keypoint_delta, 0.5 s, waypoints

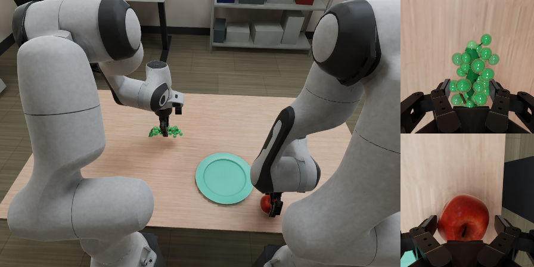R 270 833 379, -2 98 -21, -8 -21 -97, 85. L -142 791 714, 0 100 -1, 2 -1 -100, 56. Camera 880, 1 75 66, 100 -1 0

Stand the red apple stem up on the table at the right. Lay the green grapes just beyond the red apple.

R492428579497490533508522537 L500501502500501540501500460
